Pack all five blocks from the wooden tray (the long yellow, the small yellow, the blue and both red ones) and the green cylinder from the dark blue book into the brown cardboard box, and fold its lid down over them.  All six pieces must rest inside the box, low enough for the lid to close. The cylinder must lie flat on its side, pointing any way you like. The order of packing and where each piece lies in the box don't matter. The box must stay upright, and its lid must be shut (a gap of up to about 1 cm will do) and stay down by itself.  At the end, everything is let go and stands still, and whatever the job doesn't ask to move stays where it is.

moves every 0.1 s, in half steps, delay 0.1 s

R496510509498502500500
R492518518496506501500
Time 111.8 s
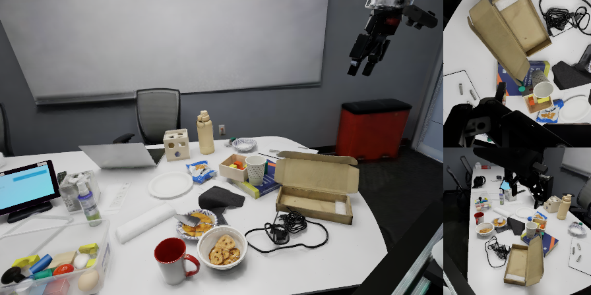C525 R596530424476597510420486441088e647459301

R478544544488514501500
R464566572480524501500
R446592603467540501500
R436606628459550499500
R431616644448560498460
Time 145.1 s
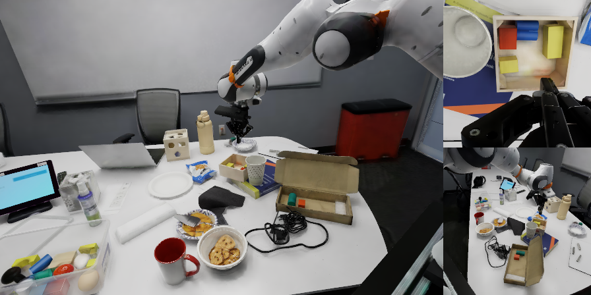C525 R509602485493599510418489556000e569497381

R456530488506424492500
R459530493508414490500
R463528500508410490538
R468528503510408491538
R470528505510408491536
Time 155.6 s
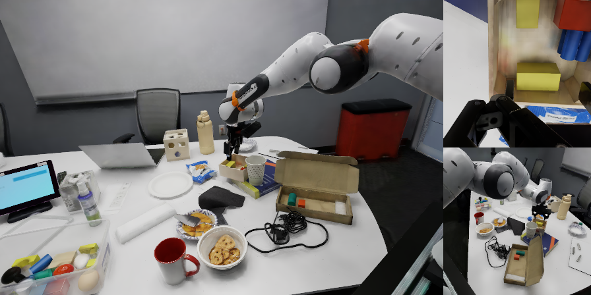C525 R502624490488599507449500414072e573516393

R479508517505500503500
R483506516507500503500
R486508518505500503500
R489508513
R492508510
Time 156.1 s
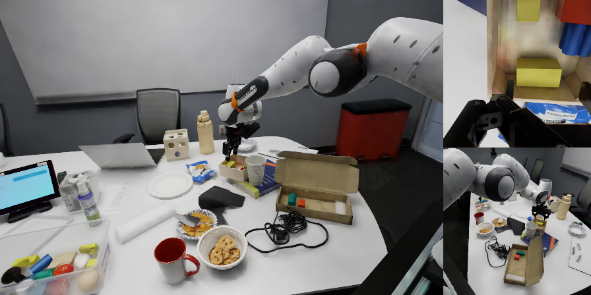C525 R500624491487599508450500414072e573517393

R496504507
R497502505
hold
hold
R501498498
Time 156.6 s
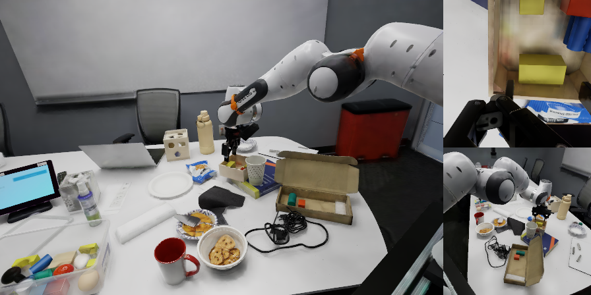C525 R499625492486599509450501414072e573520394

R503498497
R503498497
R503498497
R503498497
R503498497
R503498497
R505510497501502498500
R505522497503502495500
R505540497503502495500
R505552497504502493500
R504556499505502495500
R501552504
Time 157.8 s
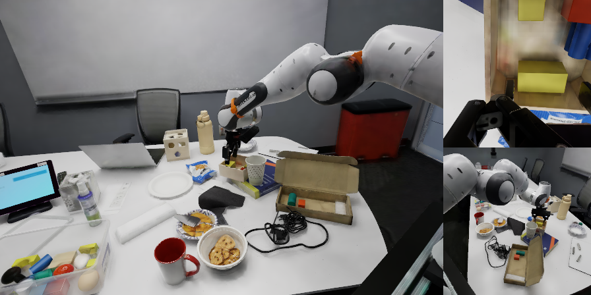C525 R499630491487599509450502414072e572522394

R499542506
R496536511
R498524511
R498516509
R498508509504502499460
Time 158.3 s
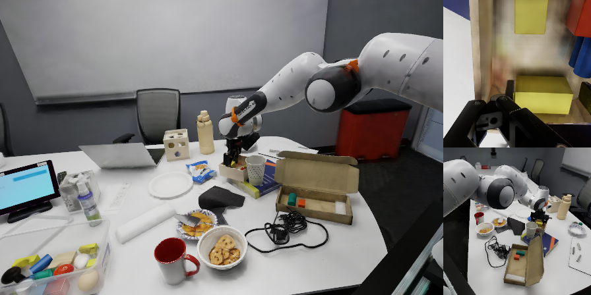C525 R500637490488599510450502414072e572526394

R498504509504502499460
R497502507504502499460
R497500507501502498460
R504492501501502498460
R511484493501500498460
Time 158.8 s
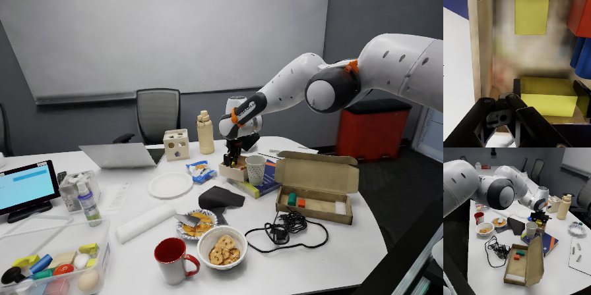C525 R500637491488599510449503414059e572526394

R518458488
R523432482
R527396475
R530370470
R546350452499508496490
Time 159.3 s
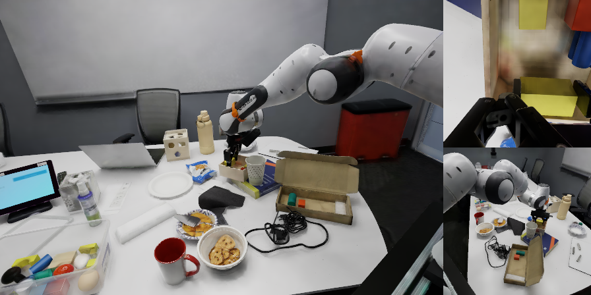C525 R501629491487598512449503414059e572518392

R565342434497516495490
R589360407497532495490
R605378389495542495490
R623408368495554497490
R636430355496562499490
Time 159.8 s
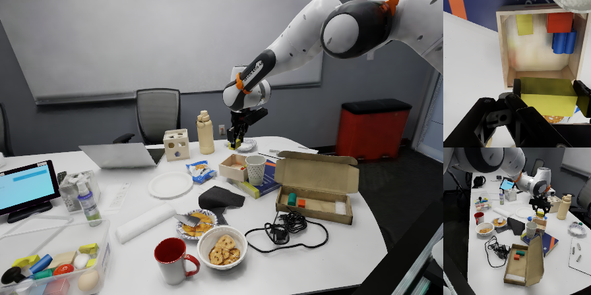C525 R509604486490598515436505423059e576493384

R648456342496572501490
R654474334496578501490
R650492335497580503490
R645502339497578503490
R642516341499578502490
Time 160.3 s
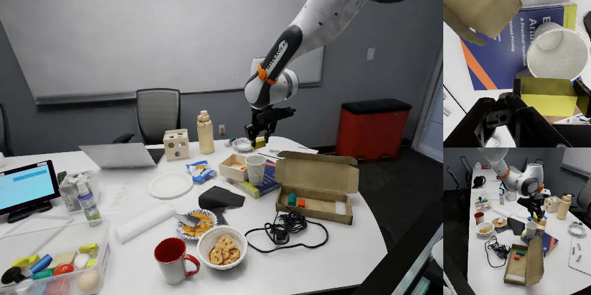C525 R533598465497599517408504461059e583471368

R641526346499580502490
R637538347499578502490
R635548349499576504490
R630560352499568504490
R625568358499560504490
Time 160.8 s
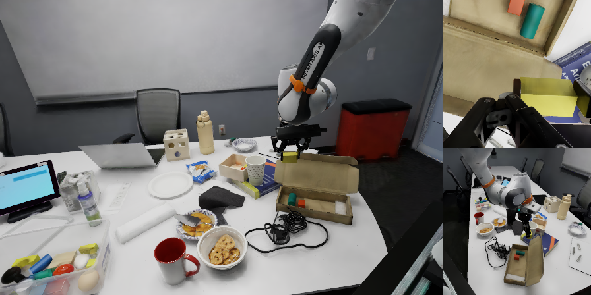C525 R557605444505598517400504508059e589462357

R616582364499542504490
R608592372499528504490
R585600398499514502490
R568608422499508502490
R541594455
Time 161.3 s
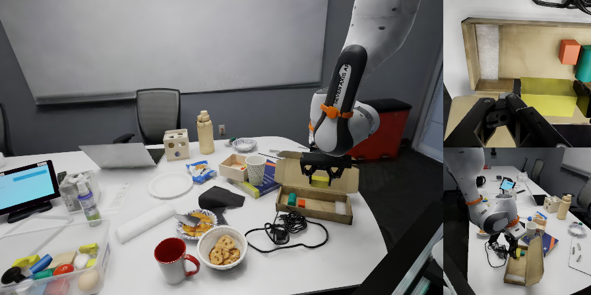C525 R580622421508599515407502536059e590462358

R521580477
R508550490
R497528495
R491514498
R491506498
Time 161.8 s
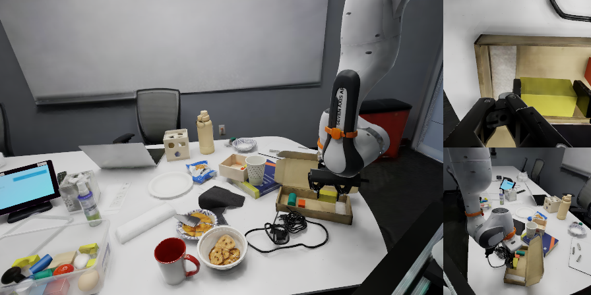C525 R585633417508599515407502537059e585469368

R493504496
R495504495
R495504497
R498504499
hold
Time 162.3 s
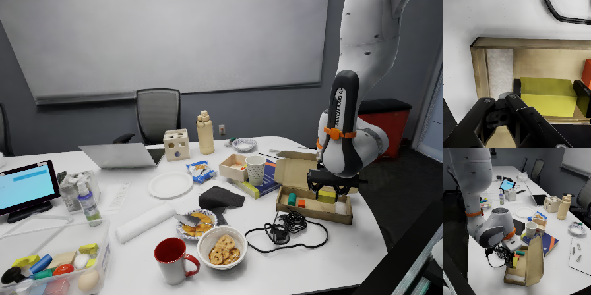C525 R583634416508599515407502537059e585470368

hold
hold
hold
hold
hold
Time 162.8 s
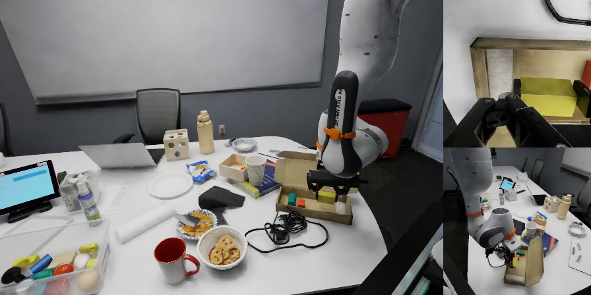C525 R583634416508599514407502536059e585470369

R500512498
R497524497
R497546497
R499562496
R500564500
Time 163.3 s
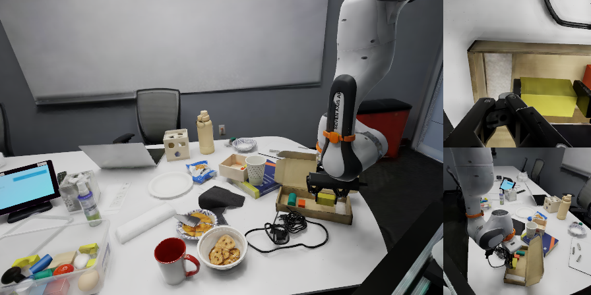C525 R583637416507599515406502535059e584472371

R500560502
R499548502
R497540503
R497526503
R496514501
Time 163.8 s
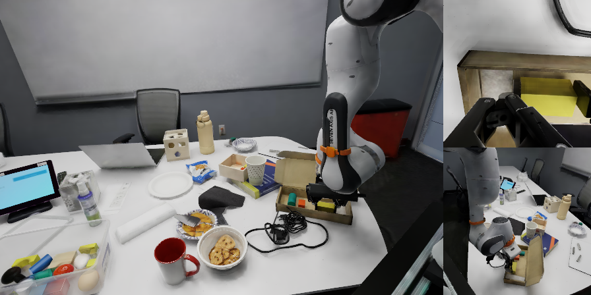C525 R584646416508599514406503534059e580481377

R498504499500504500516
R501498496500504500516
R501496496500504500516
R501496496500504500509
R501496496
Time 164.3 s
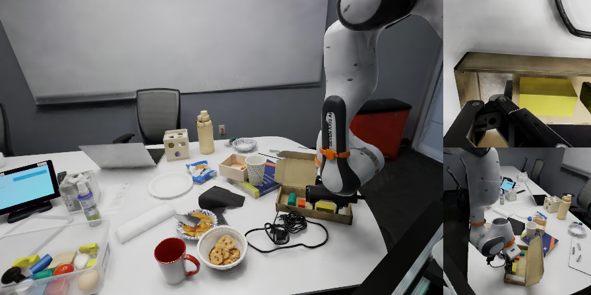C525 R584647416508599514406503534074e579482378

R501496496
R501496496
R501496496
R501496496
R501496496
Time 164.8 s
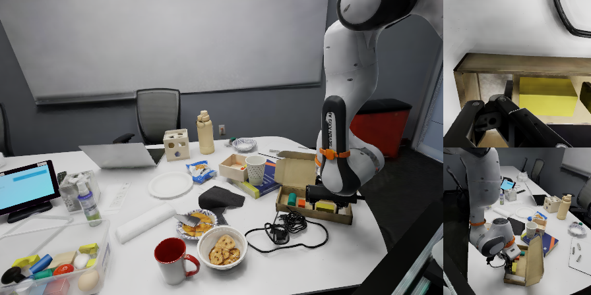C525 R584647416508599514407502536074e579482378

R501496496
R501496496
R501496496
hold
hold
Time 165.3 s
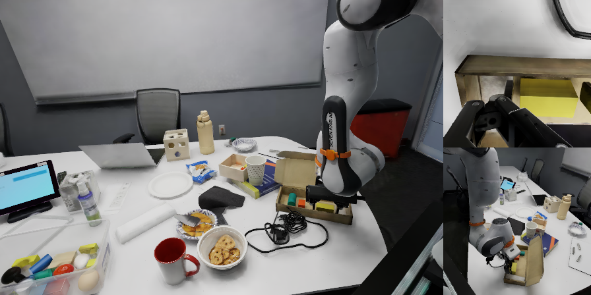C525 R584647415508599514407503536074e579482378

hold
hold
hold
hold
hold
hold
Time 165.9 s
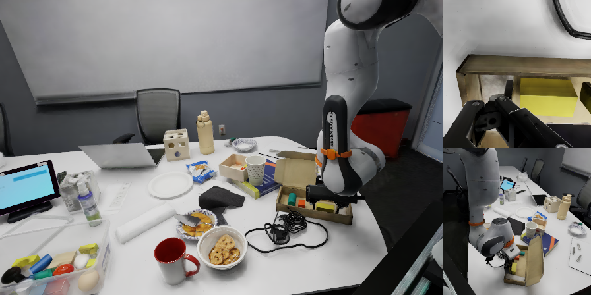C525 R584647415508599515407502536074e579481377

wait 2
R501490498
R503478495
R500442498
R496408501
R476374522498490500500
R458352539494480501500
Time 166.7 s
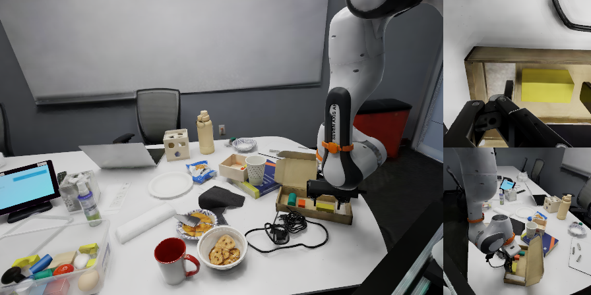C525 R584640416509598515407503536074e582476373

R438348562492462502461
R428354579490450500461
R420370599488438501463
R418386616489432498474
R413406629489424496484
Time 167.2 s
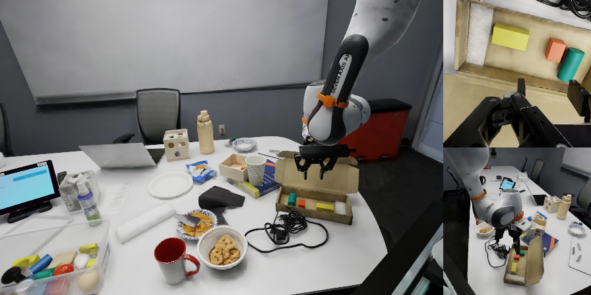C525 R572614428505599511401504512046e595460359

R409422636486420495494
R402444636486420495500
R396460635485422495500
R394484634485426495500
R393500632485428497500
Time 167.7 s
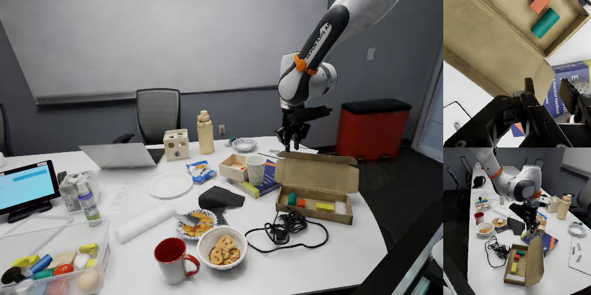C525 R558596450504600507407506464035e597461361

R386518636485430497500
R381526639485430497500
R369544644484434500500
R360560646484436500500
R361590633486446501500
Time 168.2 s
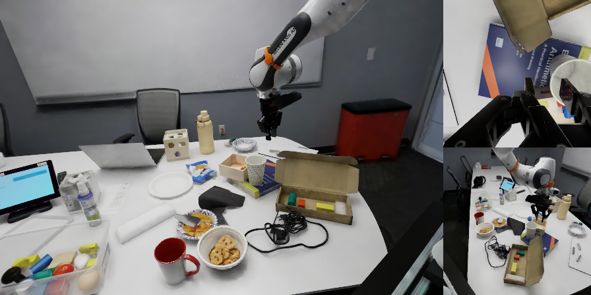C525 R541592471506600502430506428035e588474375

R364614620488454503500
R383632587491470506500
R403640558493482506500
R429634529494490508500
R445622511494494508500
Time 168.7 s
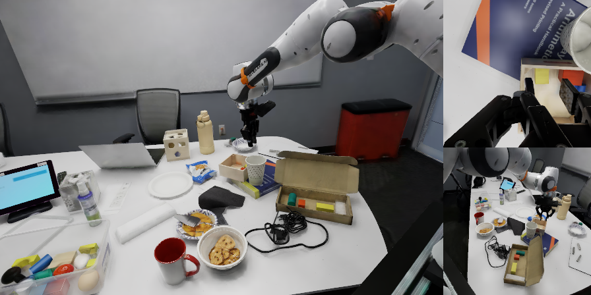C525 R524608486509600499447504415035e578499390

R460598503496494509500
R466578502496496509500
R468556503498496511500
R468540505498498511500
R468532505498498511500
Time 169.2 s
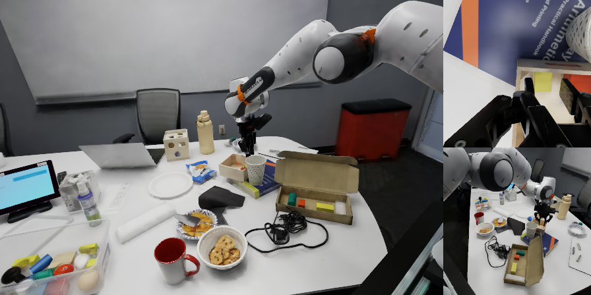C525 R522620485510599497448503415035e575509392

R470528505498498511500
R472528504498498511500
R472530502498498511500
R478528503498496509500
R485522506499498506500
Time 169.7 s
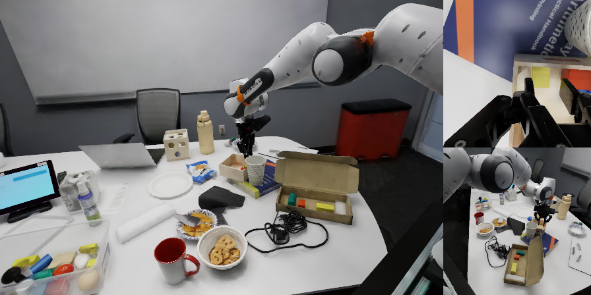C525 R520621486508600497448502415035e575510393

R493510506
R497502505
R498494500
R500494498
R501496496
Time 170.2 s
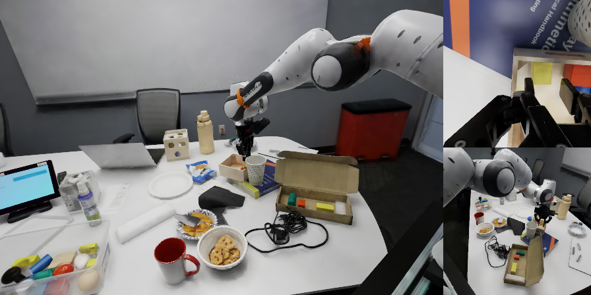C525 R518624487505600497449500414035e575513394

R503498495
R503498495
R503498495
R503498495
R503498495
R503498495
R500510498
R498522500
R495538503
R491554506500498498500
R490558511
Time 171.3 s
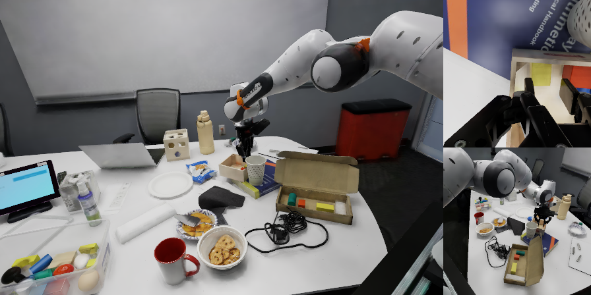C525 R518626486505600496449500414035e575515394

R491556512
R491550514
R491542514
R493530514
R494520512
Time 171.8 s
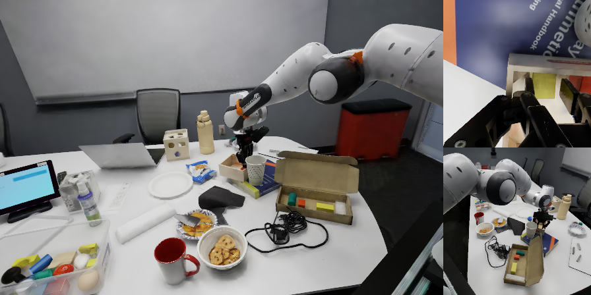C525 R518635485506600496450499414035e574521395

R494512512502500501466
R494506512502500501466
R494504512502500501468
R494504512502500501476
R495494503502500501476
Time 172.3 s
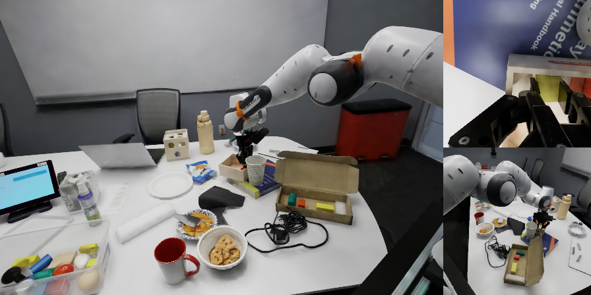C525 R518636486506600496450499414025e574522395

R495484497502500501476
R496456491
R496428484
R498404484
R500392484
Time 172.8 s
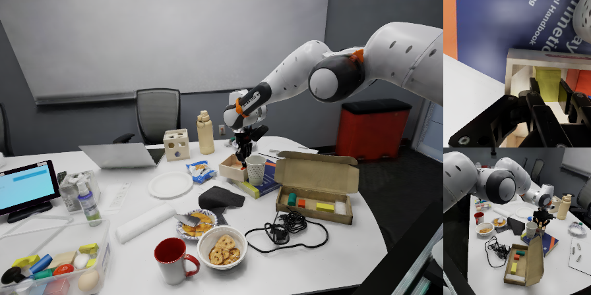C525 R517631486505600497450500413025e574519394

R511398493
R521410501
R538414514497510497490
R555414524497518497490
R580404510497534497490
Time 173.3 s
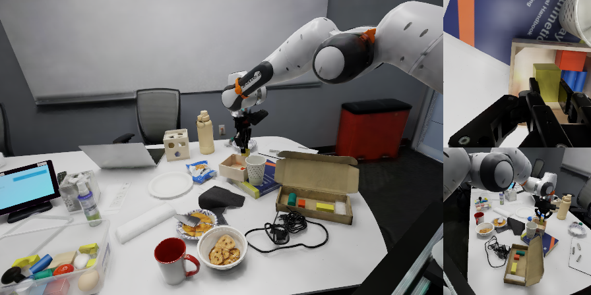C525 R517613488504600498449500414025e576507392

R598394489498548499490
R617398446498562499490
R630406406496572499490
R631430375498578499490
R629450357498580499490
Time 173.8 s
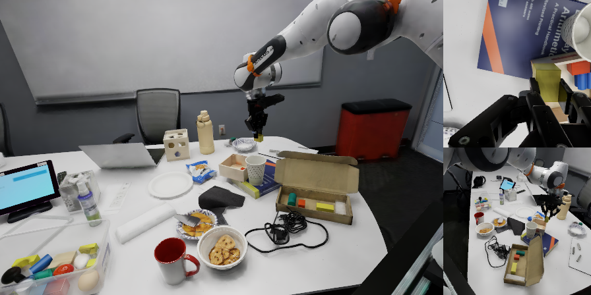C525 R534596487503600496425500434025e583491388

R624474346500582498490
R621490342500582500490
R614506348502580500490
R610516355502578501490
R607530362502576501490
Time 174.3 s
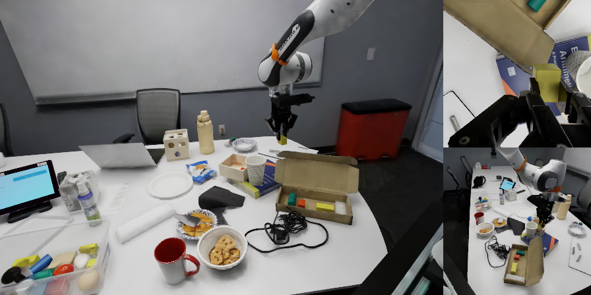C525 R556594465502600493403501477025e591469373

R604540367503574503490
R605558371503572503490
R606574374502570501490
R601592386502556501490
R596604400504544501490
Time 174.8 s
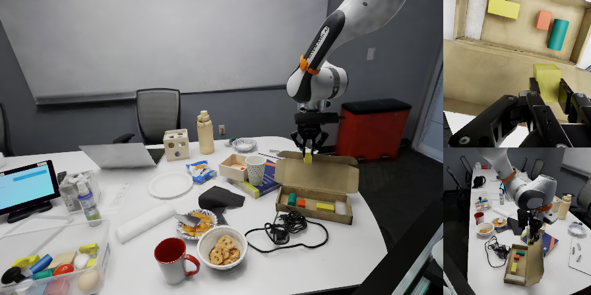C525 R576606443499600493402501521025e599461364

R577602424504528501490
R564600448504516499490
R544590475502508500490
R531586493
R517574504
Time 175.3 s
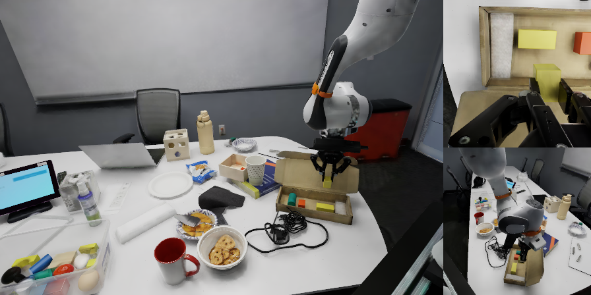C525 R589624429497600494407500536025e598464368

R509564510
R502544516
R496526519
R497514521
R496508519
